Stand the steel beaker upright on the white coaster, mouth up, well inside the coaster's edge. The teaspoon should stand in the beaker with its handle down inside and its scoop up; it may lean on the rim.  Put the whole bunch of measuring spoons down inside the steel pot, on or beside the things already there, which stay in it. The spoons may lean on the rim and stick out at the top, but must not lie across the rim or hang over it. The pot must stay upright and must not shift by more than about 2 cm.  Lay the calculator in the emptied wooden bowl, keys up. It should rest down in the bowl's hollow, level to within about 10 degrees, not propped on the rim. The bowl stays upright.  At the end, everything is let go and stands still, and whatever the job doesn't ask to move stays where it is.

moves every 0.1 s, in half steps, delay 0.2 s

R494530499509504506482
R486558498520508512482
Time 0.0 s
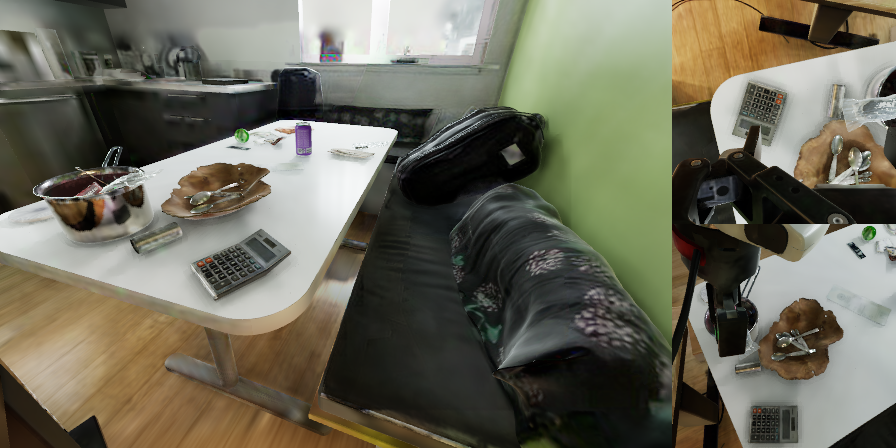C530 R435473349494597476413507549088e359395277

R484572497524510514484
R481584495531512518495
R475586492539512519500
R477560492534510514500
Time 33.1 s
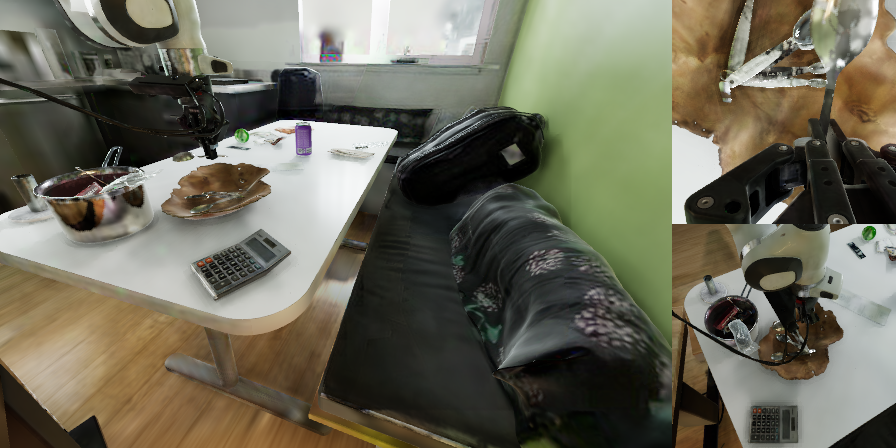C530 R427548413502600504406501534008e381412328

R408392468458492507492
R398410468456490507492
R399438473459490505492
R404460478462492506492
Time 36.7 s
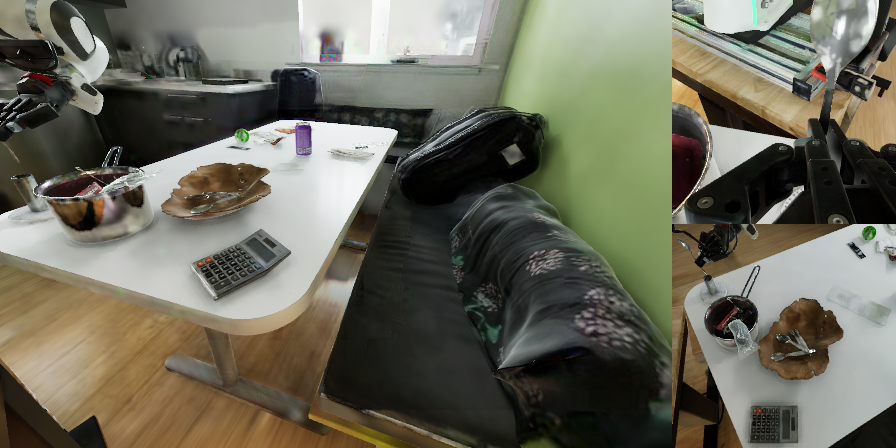C530 R337535384494545411400503508008e358435352

R474532508497504506492
R474532508497504506492
R476526508497504506492
R480520509499504506492
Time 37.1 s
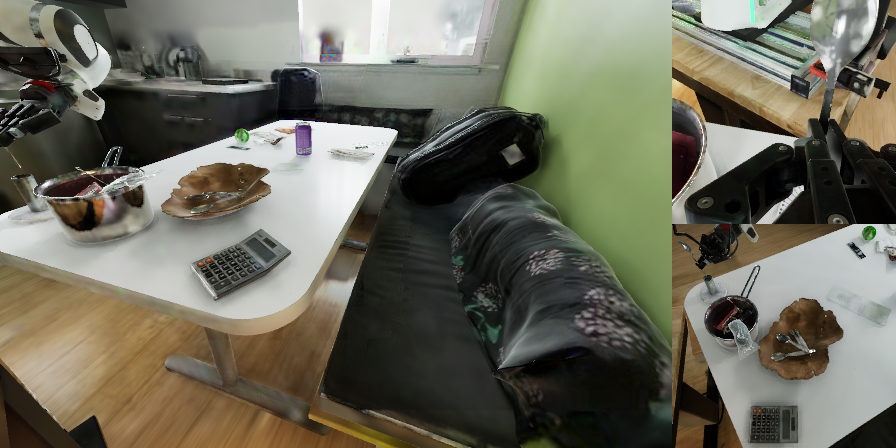C530 R336537384494544411400503508008e358438353

R480516509499506506492
R482514509499506506492
R483512507499506506492
R485512506499504504492
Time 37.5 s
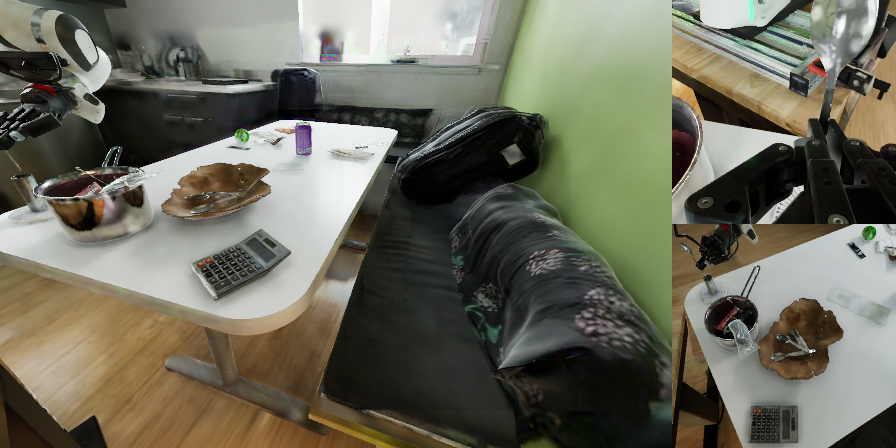C530 R336538385494544410400502508008e358439354

R491510505
R495506503
hold
hold
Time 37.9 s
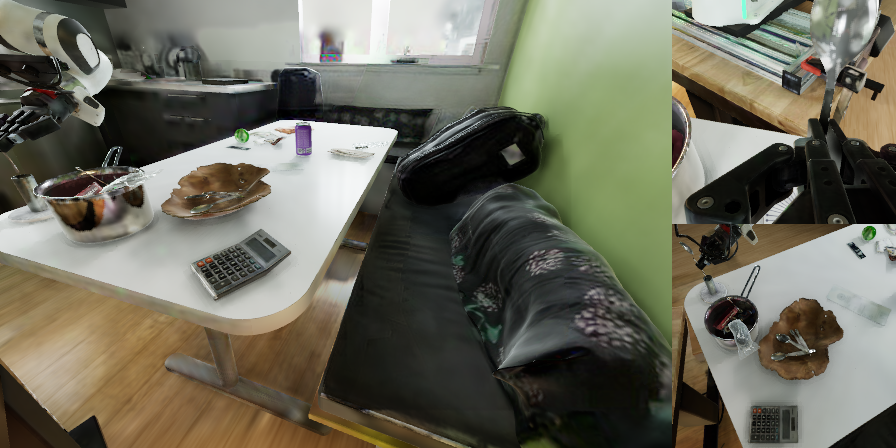C530 R334540385492543410400501509008e358441355

hold
hold
hold
hold
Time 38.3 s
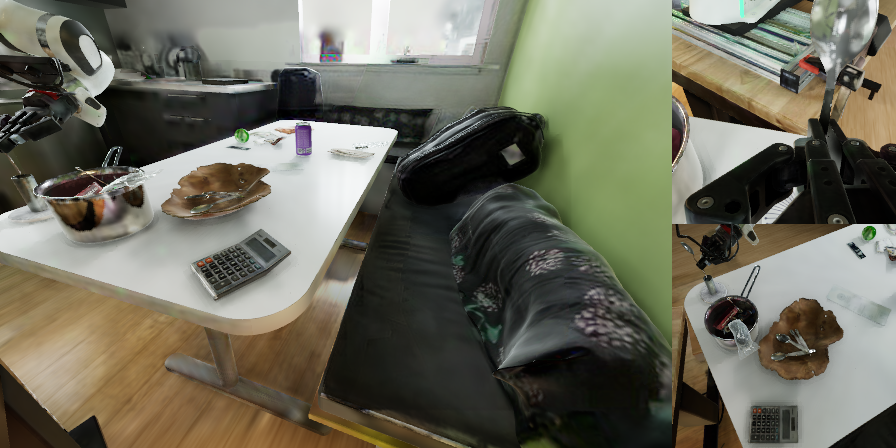C530 R334540386491543410401500510008e358442355

R500506498
R500512498
R500518500
R500522500
R502528502
R501528504
R501528506
R501530508
R503530509
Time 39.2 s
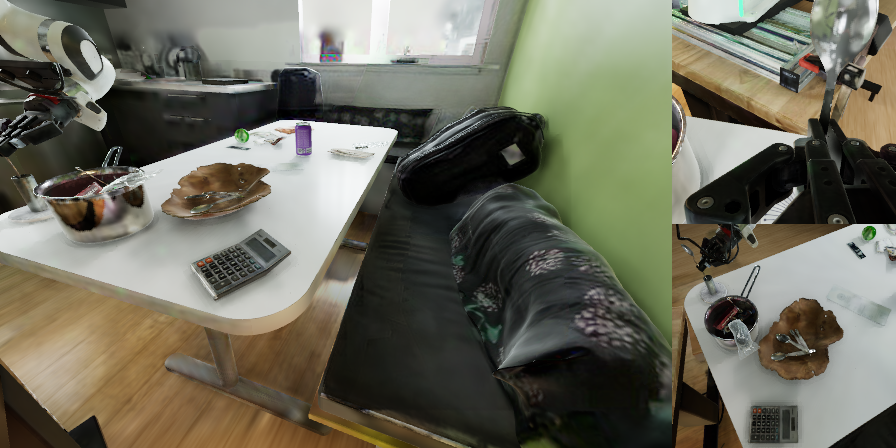C530 R333542385491542410401500510008e358443356

R503532509
R503532509
R503530509
R505530509
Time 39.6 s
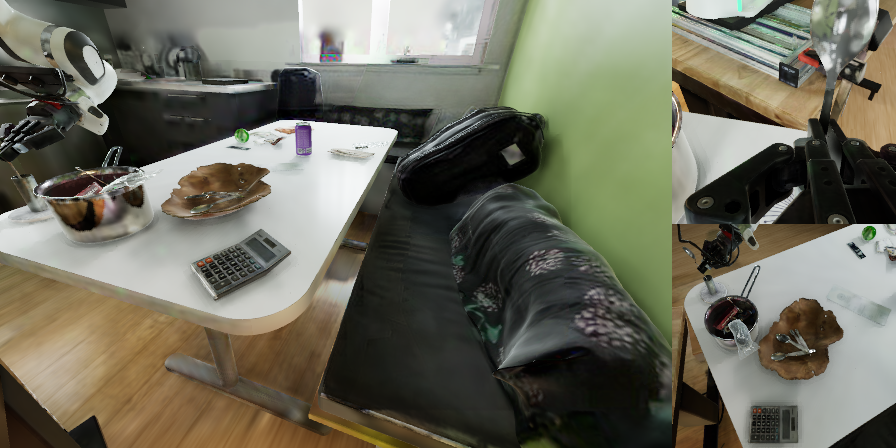C530 R333545385491542410401500511008e358445356

R505532509
R505532509
R505532509
R505532509
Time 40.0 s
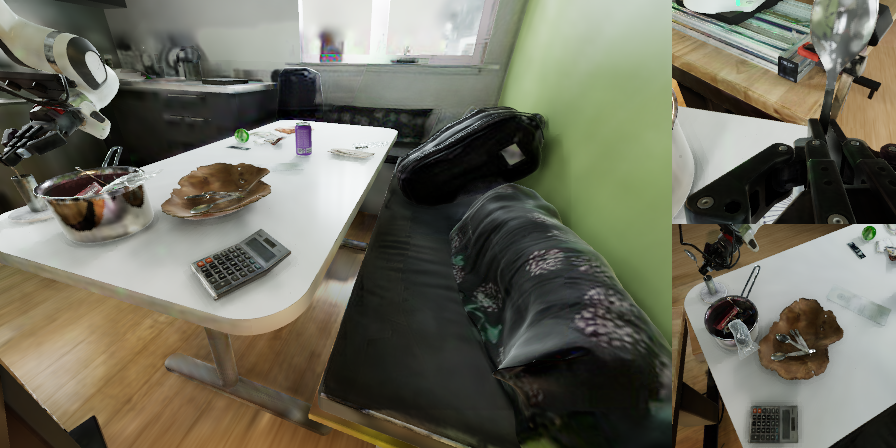C530 R333548385490542410401500511008e358447357

R507532509
R507526509
R507520507
R507516507
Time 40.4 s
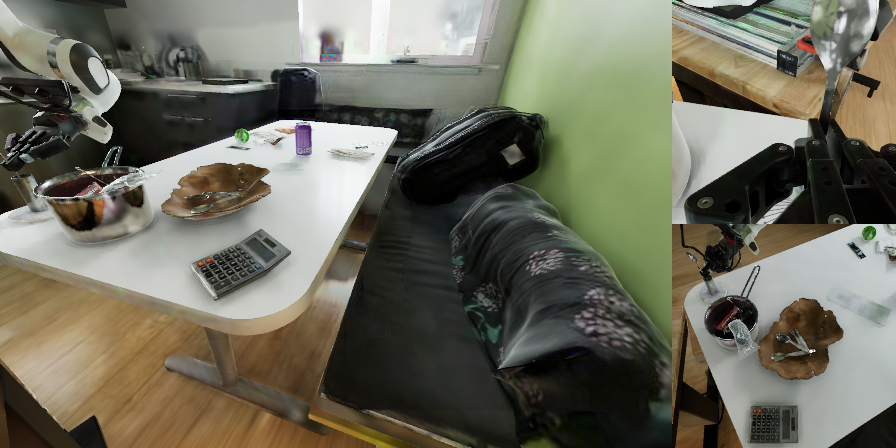C530 R333550386490542410401500511008e358449358

R507514507
R507512507
R507512505
R508512503
R508510501
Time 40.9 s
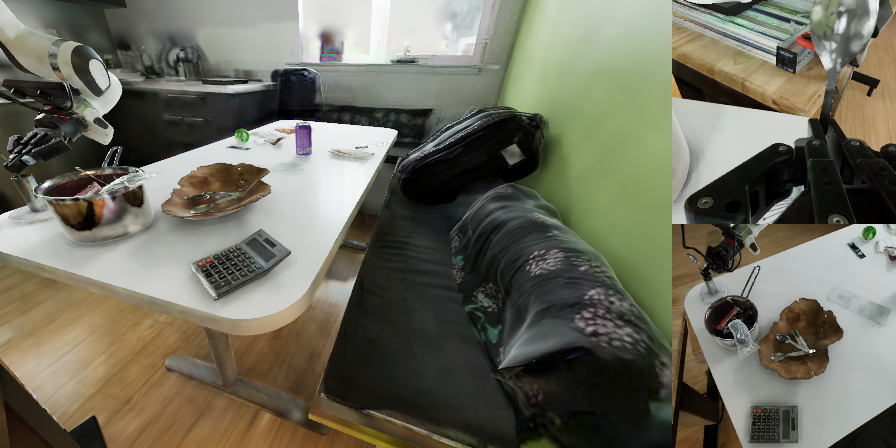C530 R333551386490542410401500511008e358450358

R508506501
R508504501
R504500501
hold
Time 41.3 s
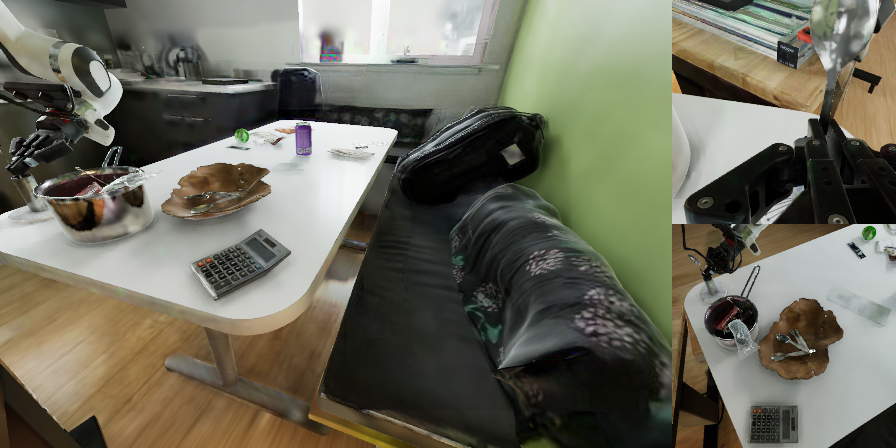C530 R333553387490543410401501511008e358450358

hold
hold
hold
hold
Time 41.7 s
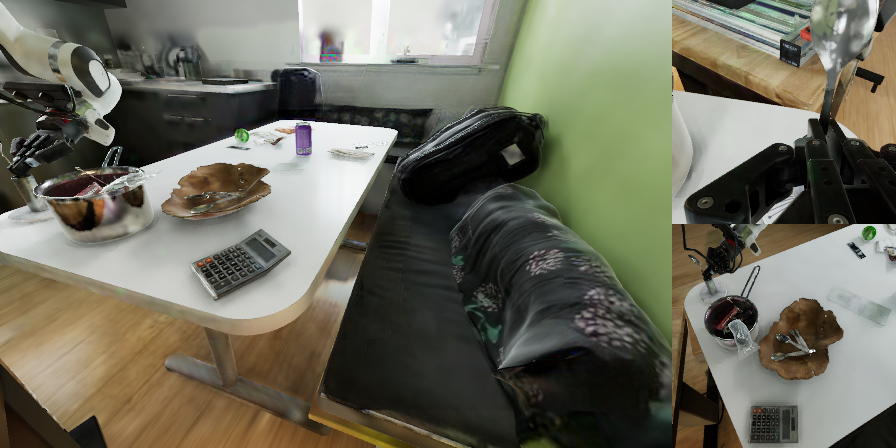C530 R333553387491543410400501510008e358450358

R502498500500500502540
R502498500500500502540
R500498500500500500540
R500498498500502500540
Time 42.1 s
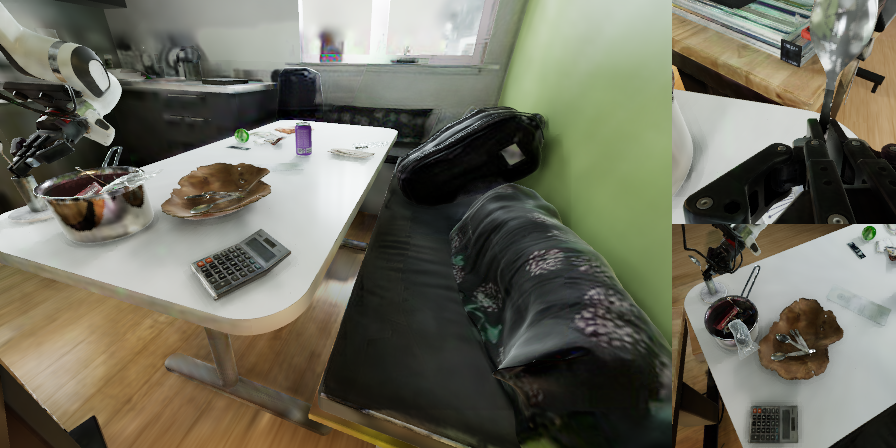C530 R334553387491543410400500510014e358450358

R500498498500502500533
R500498498500502500524
R500498498500502500515
R498498498500502500506
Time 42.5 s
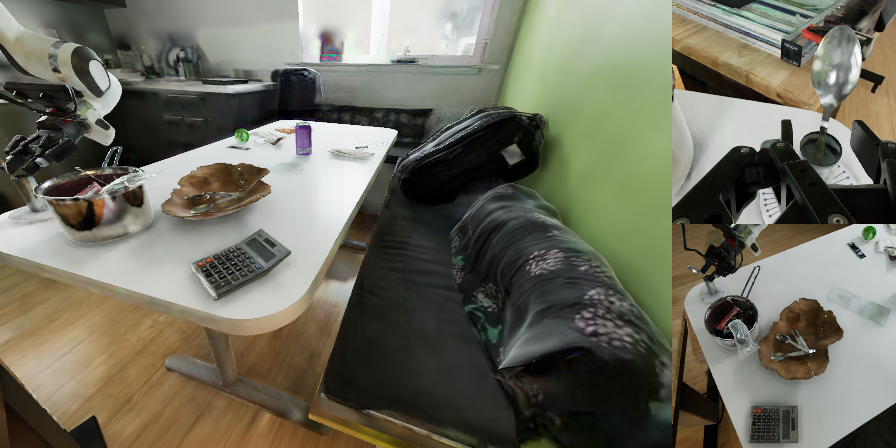C530 R334553387491544410400500510051e358450358

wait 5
R496498497
R496498497
hold
hold
hold
hold
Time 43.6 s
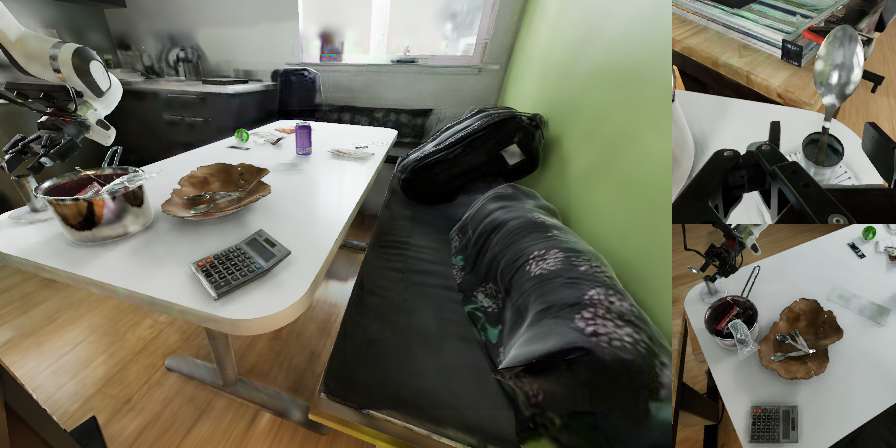C530 R334553387491543410400500510062e358450358

hold
hold
hold
hold
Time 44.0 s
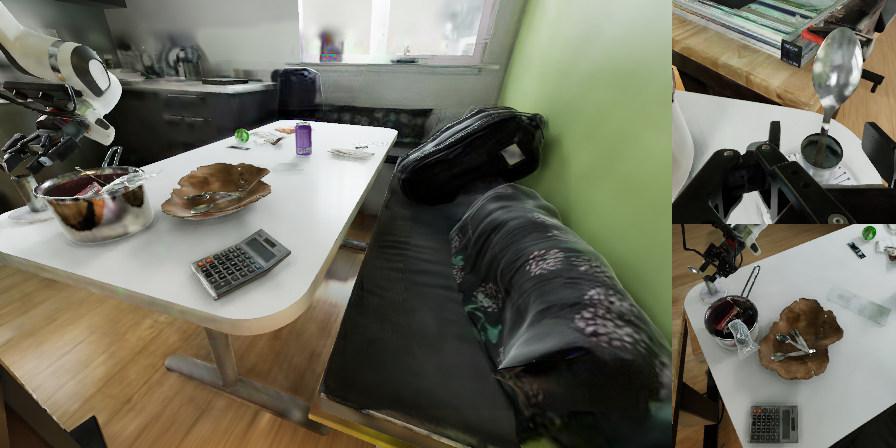C530 R334553387491544410401500510062e358449358

hold
R500474535500498502508
R500448569502496502508
R514420596509486510506
R528408610513476516500
R562418590518466523500
R592432566520460526500
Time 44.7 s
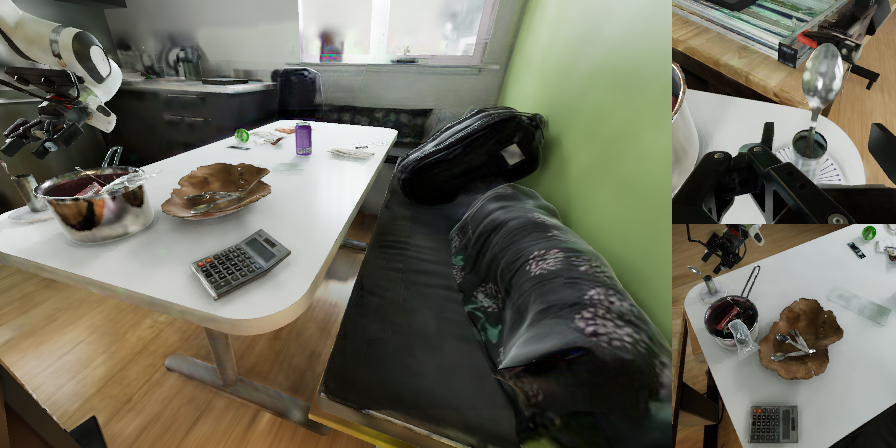C530 R334544394491547412400497509070e358449358

R610454535518458525500
R614460511516460523500
R593472500513466518500
R591480491517466519500
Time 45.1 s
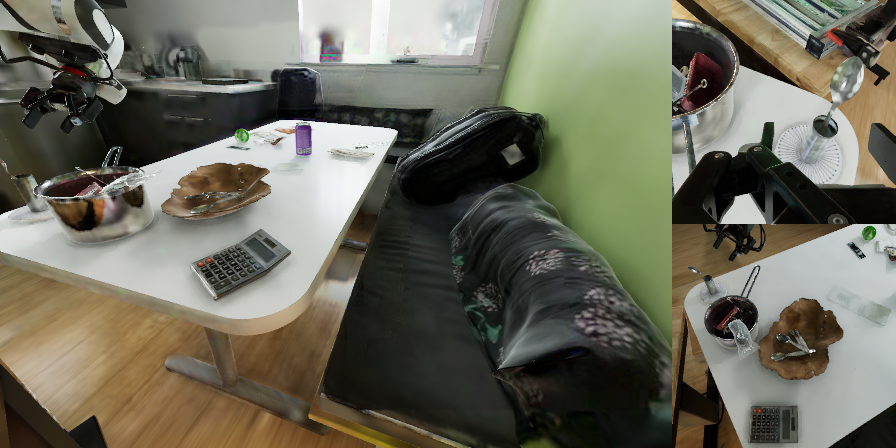C530 R344534405498556417401485492070e360447357

R593484488519462521500
R579488487515466517500
R586486486517464517500
R593488488519462519500
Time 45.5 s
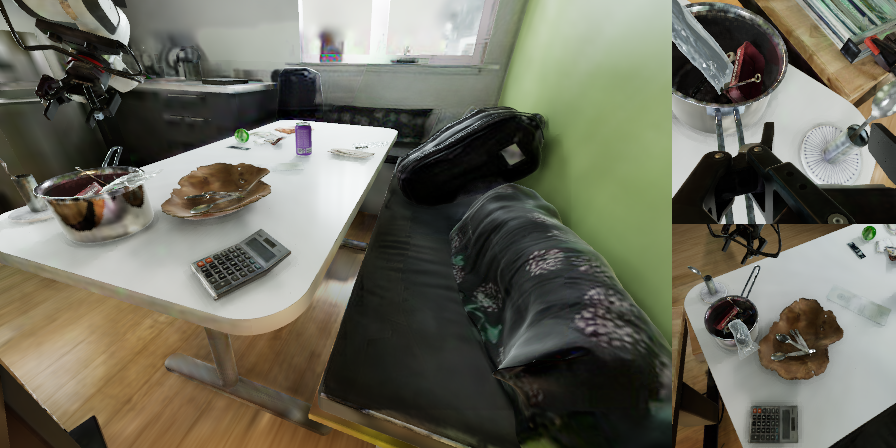C530 R356531406502564423406476478070e365438353

R575492488516468515500
R583492488517466517500
R589494489519462519500
R573494490516466515500
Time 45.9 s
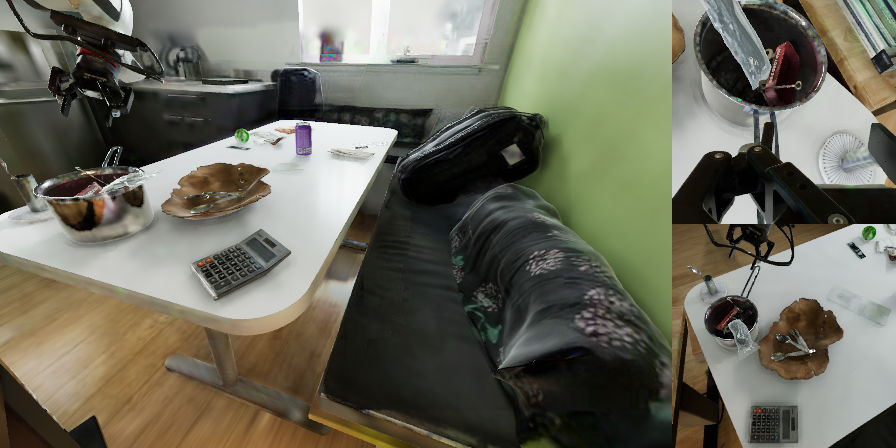C530 R367530405505571430412470464070e369429347

R579492489517464517500
R587492492519460519500
R598494494523456522500
R607494494524454524500
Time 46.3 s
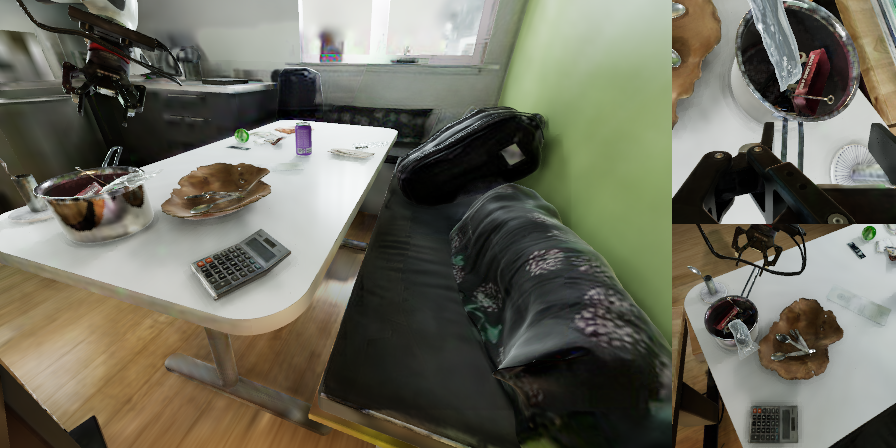C530 R377530405506578437420466450070e372422341

R609494494526454525500
R609494494526452525500
R607494494526452525500
R605496494527452523500
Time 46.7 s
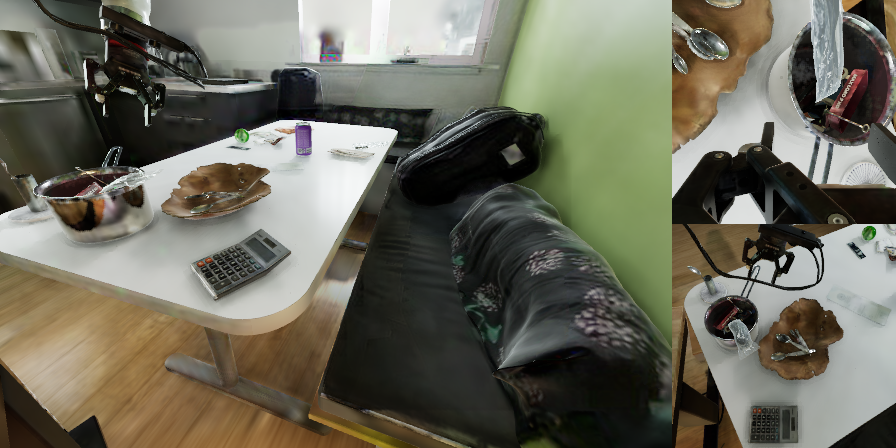C530 R391530405505586449435464433070e376415333

R602498495526452525500
R600500497526452525500
R567498499517464519500
R562500503517466519500
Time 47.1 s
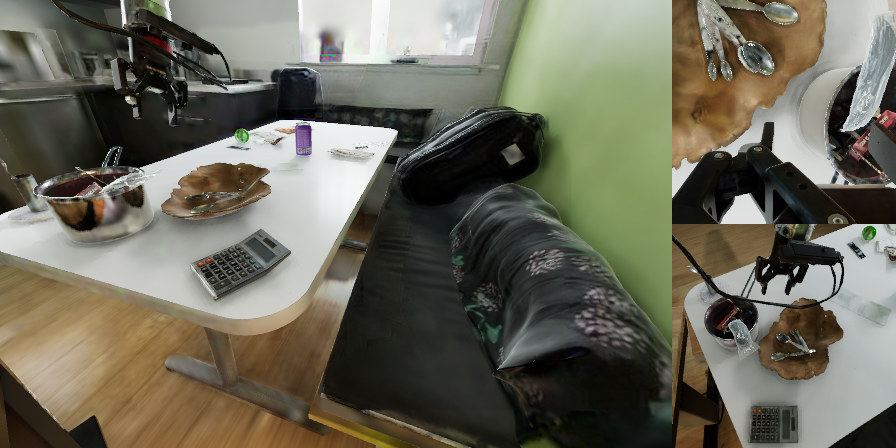C530 R408530404503593463455468417070e380411326

R566504507521464522500
R551504509517468519500
R564506505517468521500
R574510507519466521500
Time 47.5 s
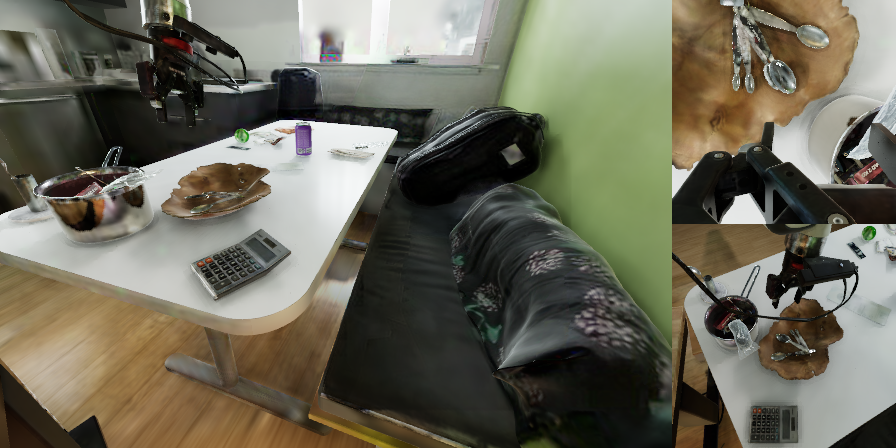C530 R418531403499596472470472409070e384409322

R561510510517470519500
R569520512519468519500
R573532514521466522500
R566534519517468521500
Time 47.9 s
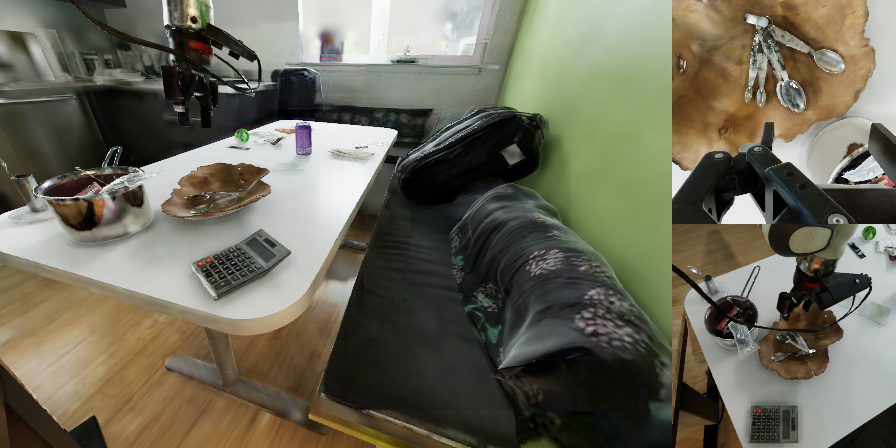C530 R428532402493598479483478404070e388409320

R570548520517468521500
R571556526519468521500
R568560530519468521500
R554548529513474516500
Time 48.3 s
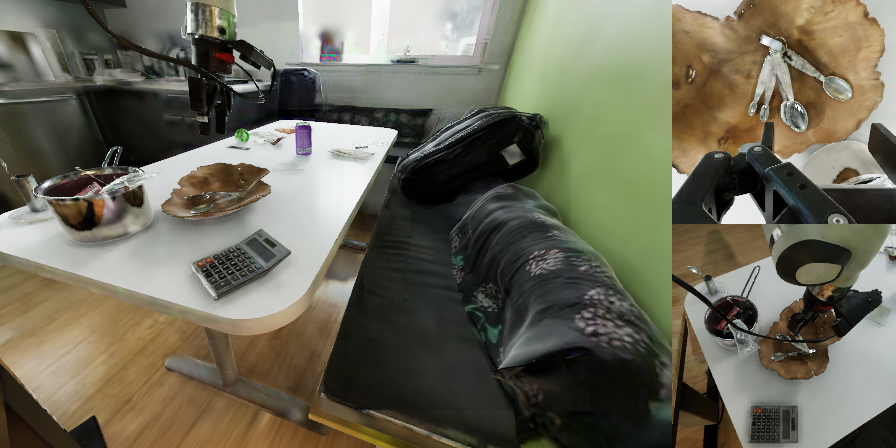C530 R438536401487598486496485401070e393411320

R537550531512476514500
R521548532512478512500
R511548530512480512500
R510544526510482510500
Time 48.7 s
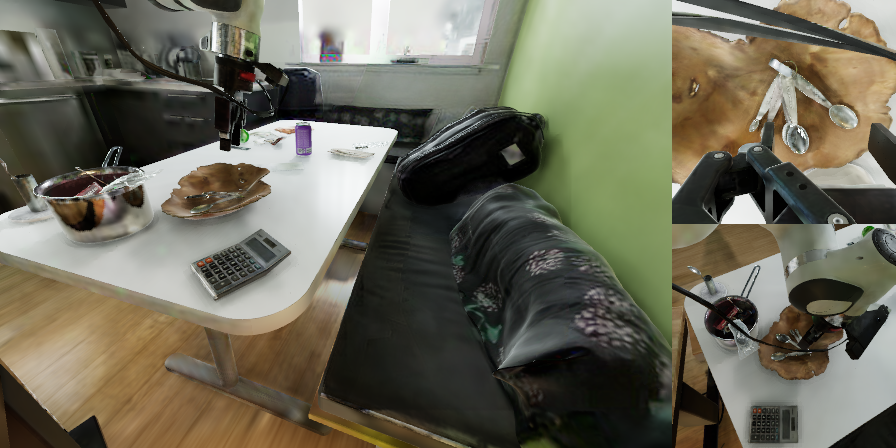C530 R445542401481598490506491401070e400415322

R512538524509484510500
R512534524509486508500
R512530524509486508500
R512530524507486507500
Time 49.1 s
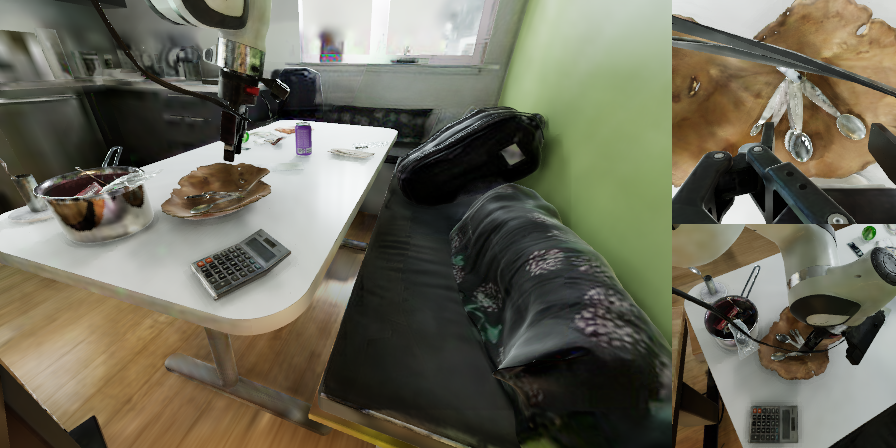C530 R445548401478597492511495401070e402418323

R512530522507486507500
R512528522507488507500
R510522522507488505500
R510516522505490505500
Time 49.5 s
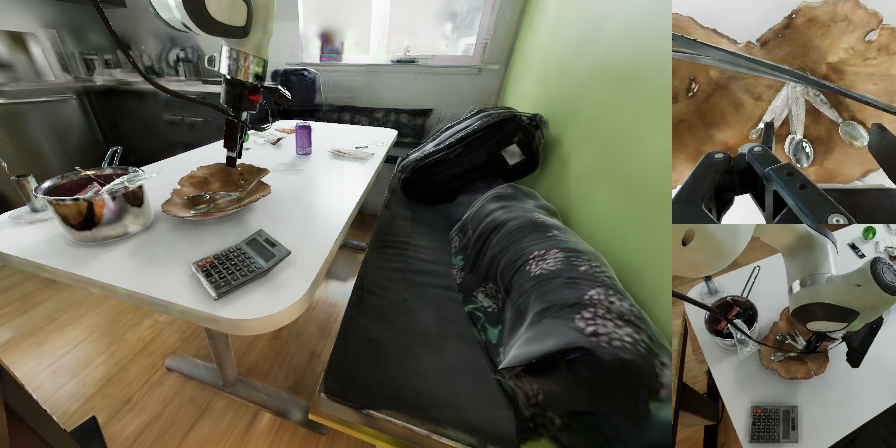C530 R445550401476597493514497401070e404419323

R510512522505490505500
R510510524505492505500
R508510522505492505500
R509510518504494503500
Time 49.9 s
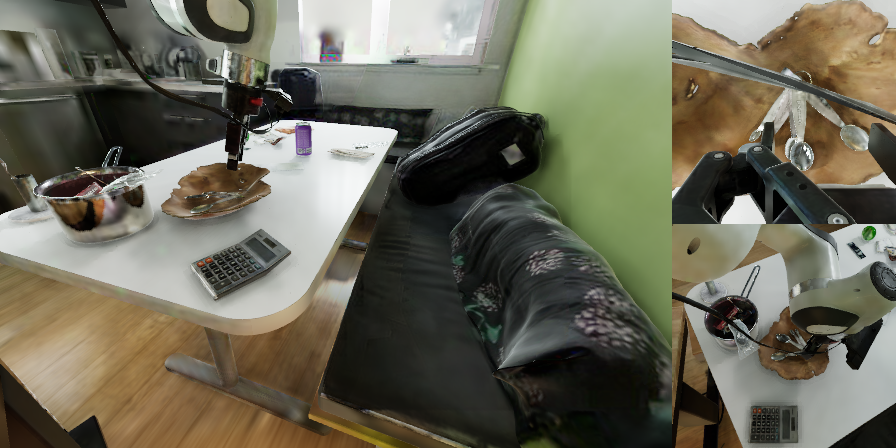C530 R445552401476597494515498401070e405420323

R506508511
R503504507
hold
R498496498
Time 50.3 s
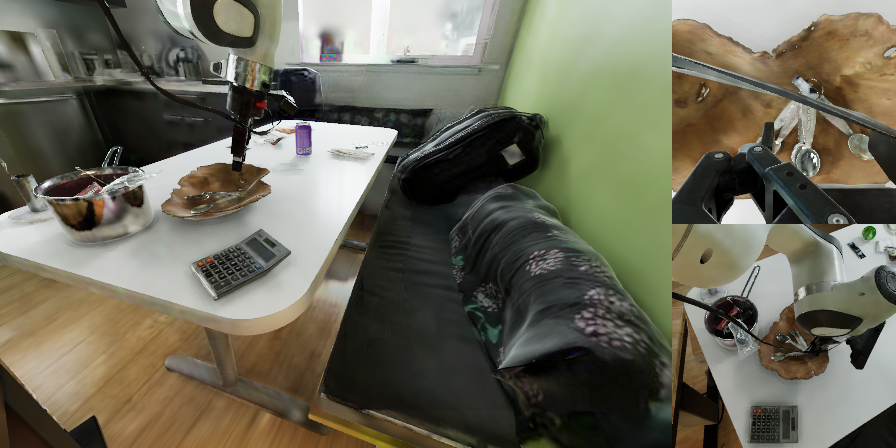C530 R446553404475597495518500402070e407422325

R497494495
R497494493
R497496493
R497496495
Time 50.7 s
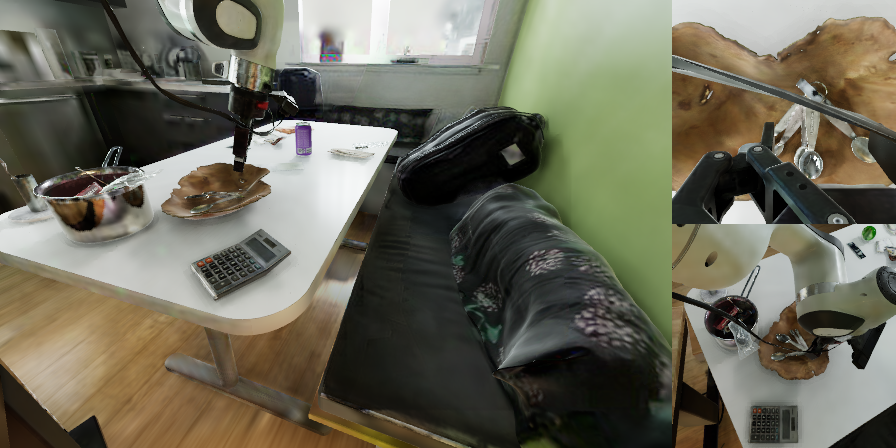C530 R447553405475597496519500402070e407423325

R499496496
R499496496
R499496496
R499496496
R499496496
R499496496
R499496496
R499498496
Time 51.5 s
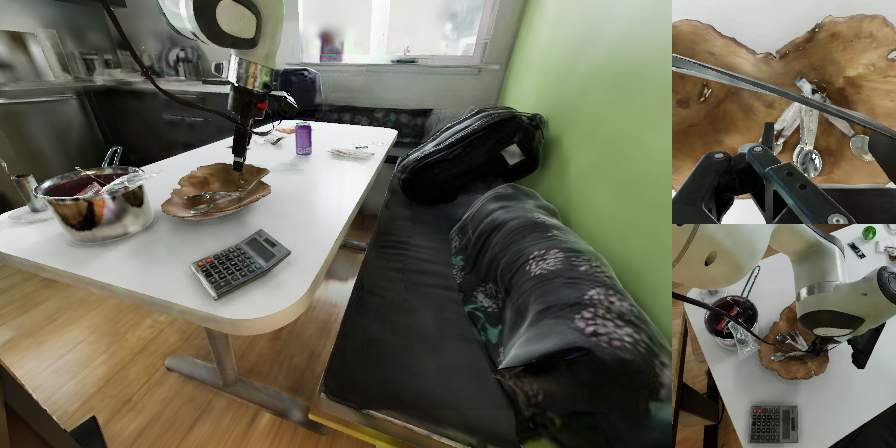C530 R446553404474597495519500402070e407423325

R499500496
R499502496
hold
hold
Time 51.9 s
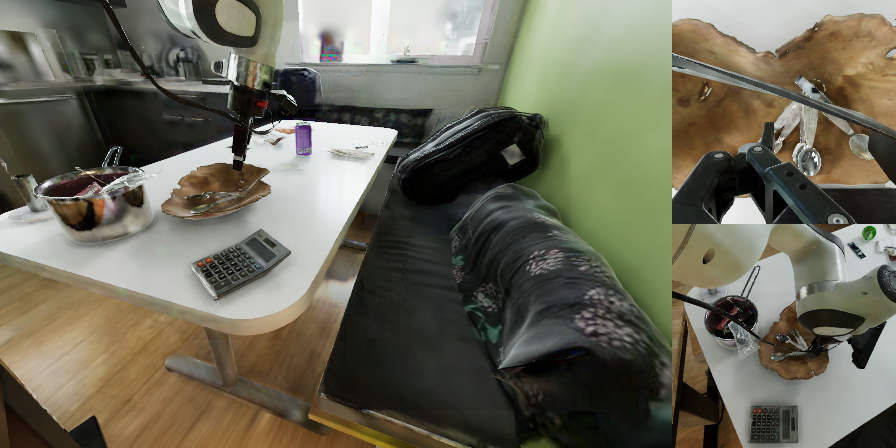C530 R446553404474597495519500402070e407423325

hold
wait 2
R496530501
R488554500
R486574502
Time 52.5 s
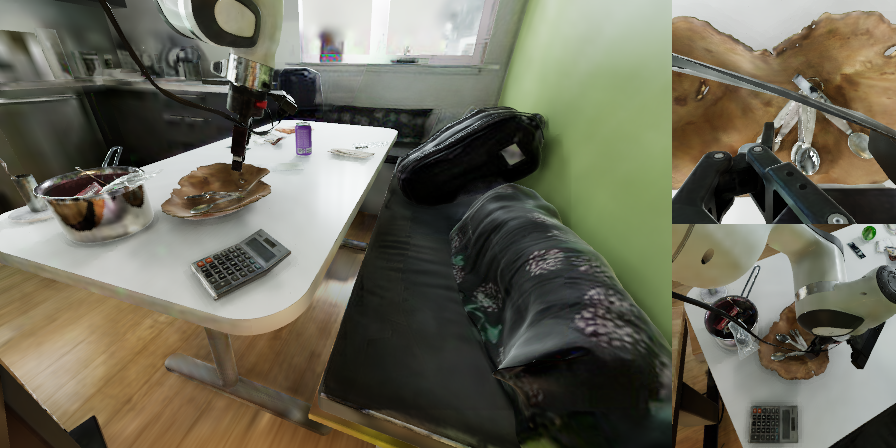C530 R446553404474596495519500402070e407423325

R489578506
R490574510
R494566513
R498556514
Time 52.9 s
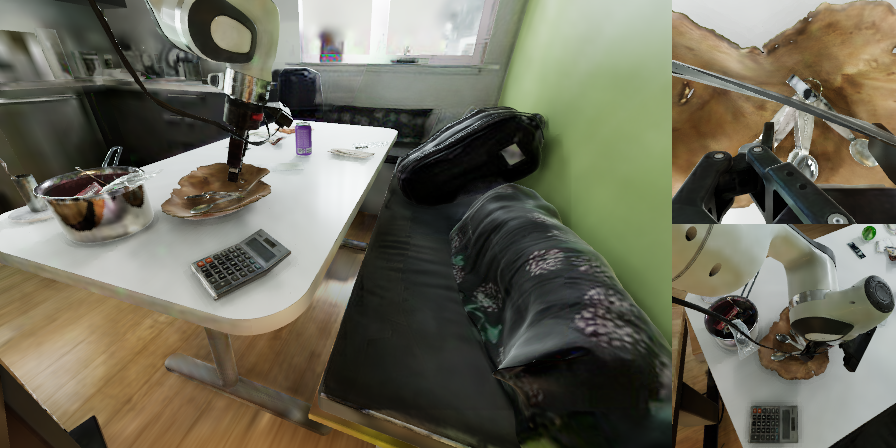C530 R443560402473596494518499402070e408424326

R500548514
R500542514
R502540513
R502538513
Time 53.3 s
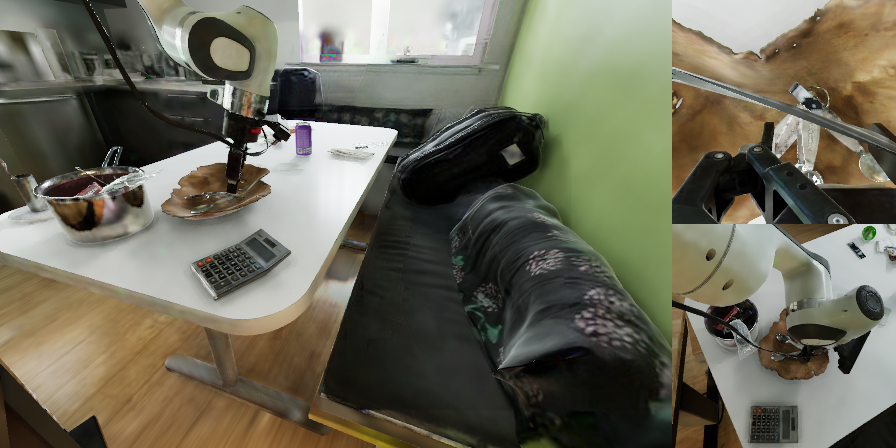C530 R442566402473596495518500402070e409427327

R502538513
R502538513
R502534513
R504528511
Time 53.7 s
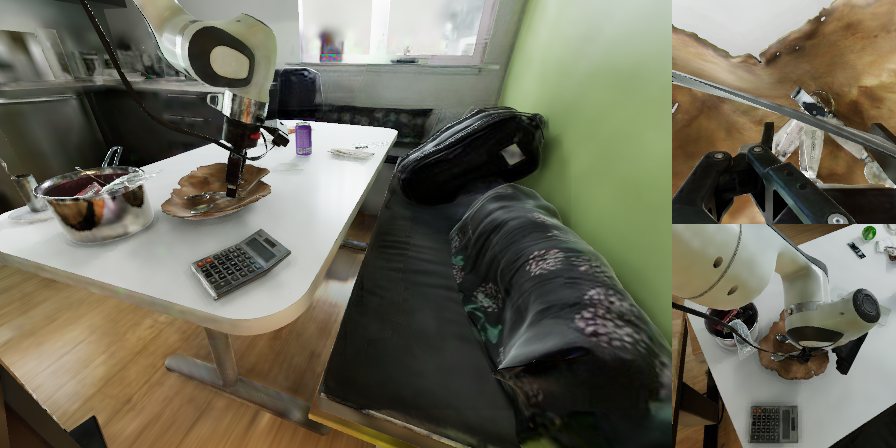C530 R441569402473596495518500402070e410428328

R506524511
R506520511
R508520512
R506520511
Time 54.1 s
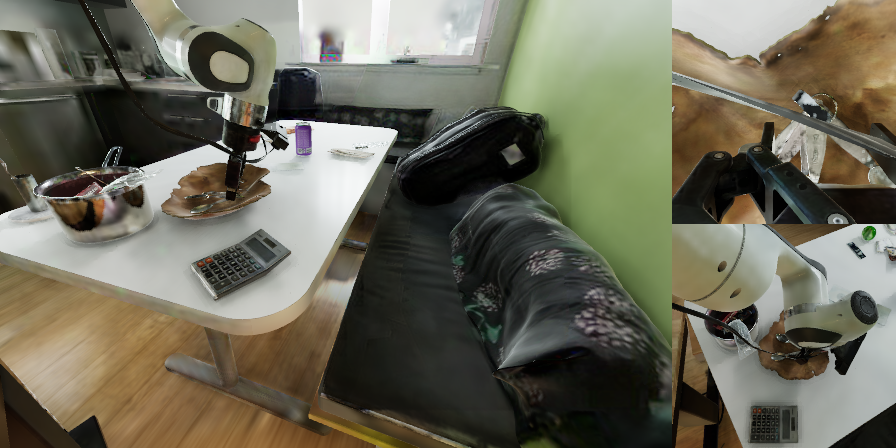C530 R441570402473596495518500402070e410429328

R507518509
R507514507
R507508507
R507502505
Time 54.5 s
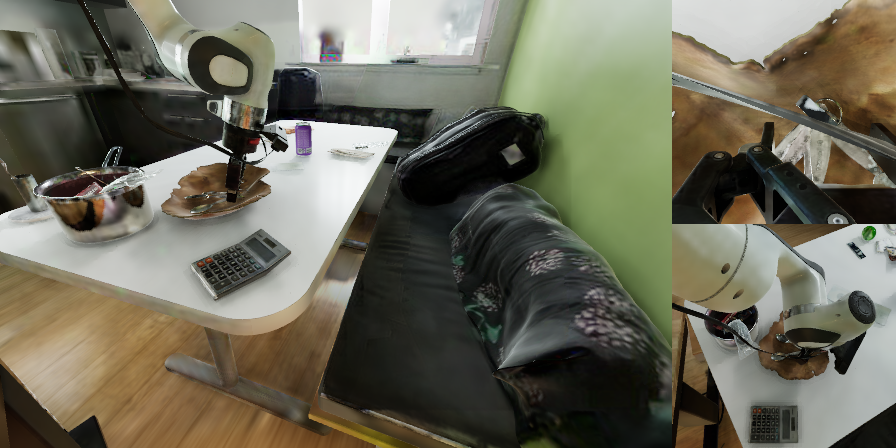C530 R441572402474596495518500402070e410430329

R506498503
R502498500
R500498500
hold
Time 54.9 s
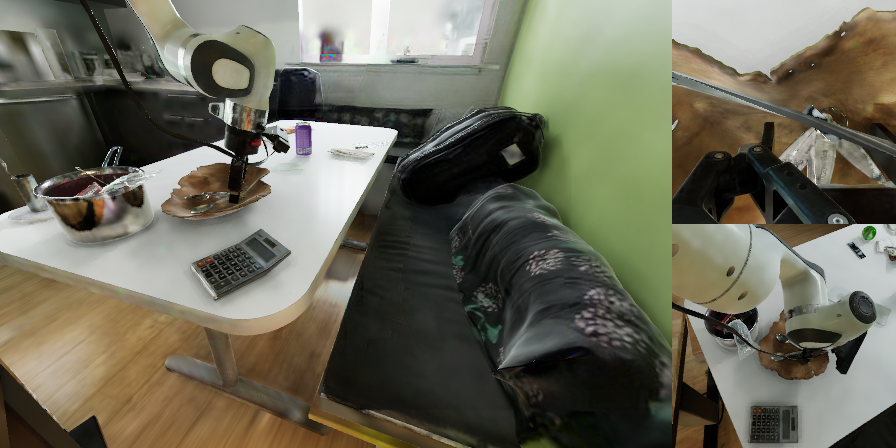C530 R442573403475597495518500402070e411431330

hold
R496498497
R496498497
R496498497
R496498497
R496498497
R496498497
R496498497
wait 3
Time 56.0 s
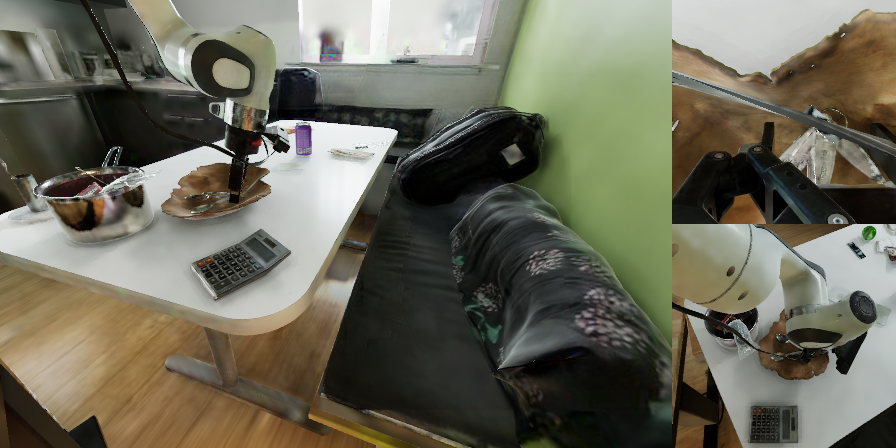C530 R442573403475597495518500402070e411431330

hold
R500498500500502500460
R500498500500502500460
R500498500500500500460
R500498500500500500460
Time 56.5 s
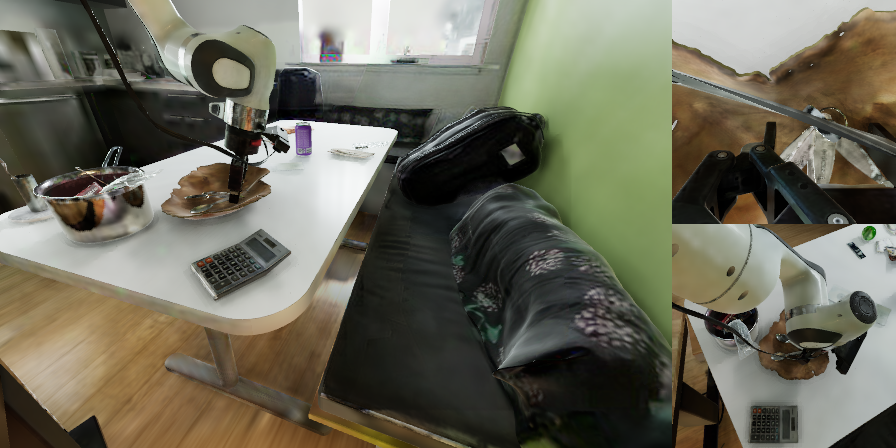C530 R442573403475597495518500402062e411431330

R500498500500500500460
R500498500500500500462
R500498500500500500472
R500498500500500500479
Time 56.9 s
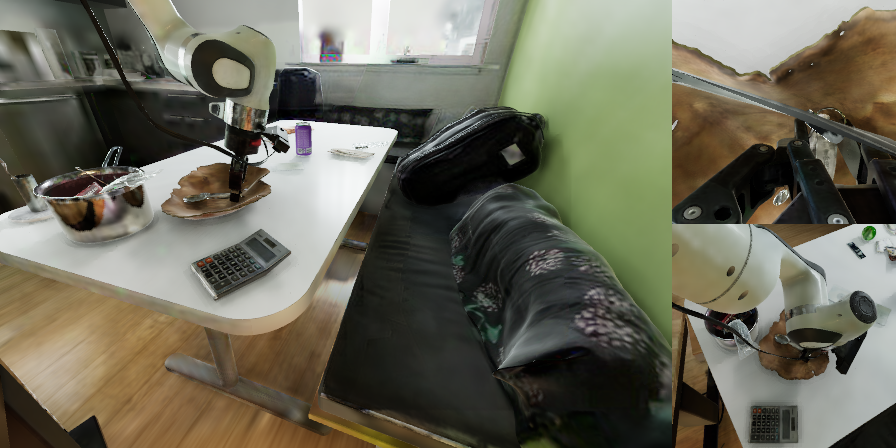C530 R441573403475597495518500402025e411431330

R500498500500500500479
R500498500500500500479
hold
hold
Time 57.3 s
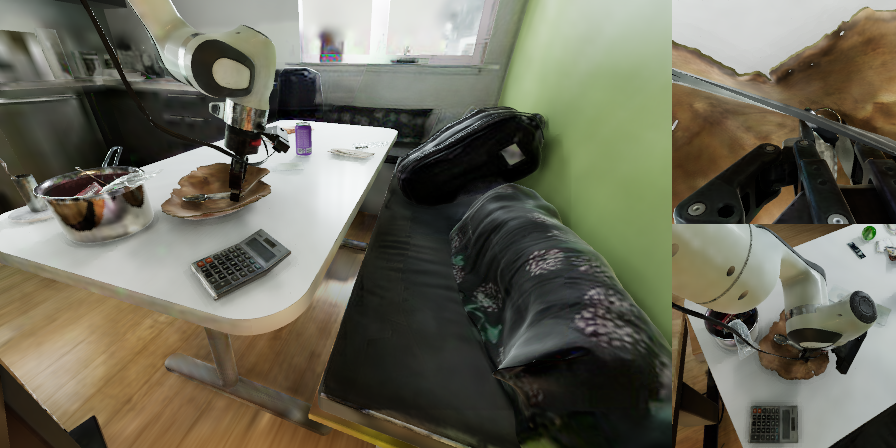C530 R441573403475597495518500402021e411431330

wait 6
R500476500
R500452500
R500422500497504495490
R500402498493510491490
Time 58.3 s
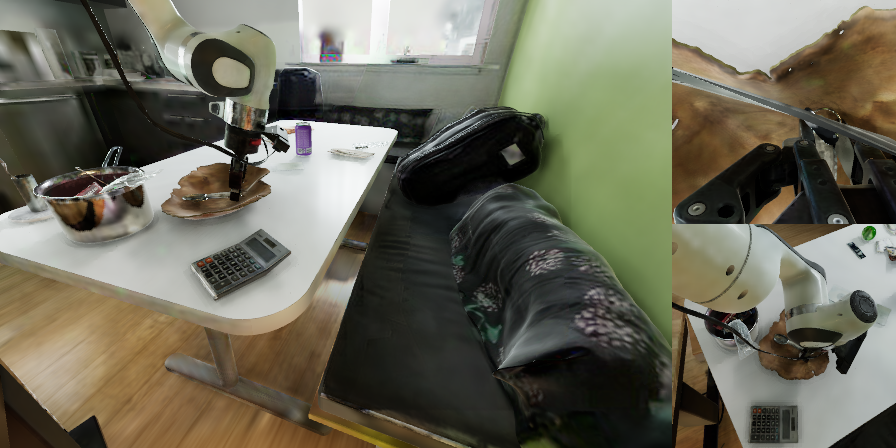C530 R441572403475597495518499402021e410430329

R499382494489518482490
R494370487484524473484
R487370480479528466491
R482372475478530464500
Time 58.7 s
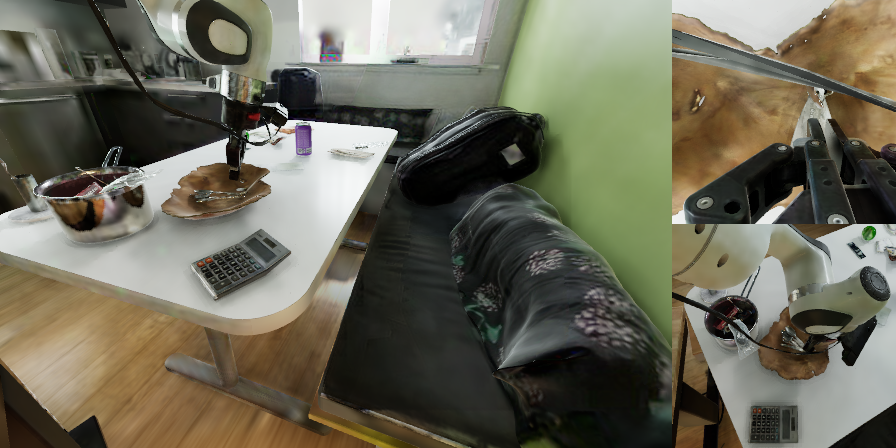C530 R443557405479597493512495401005e405423327

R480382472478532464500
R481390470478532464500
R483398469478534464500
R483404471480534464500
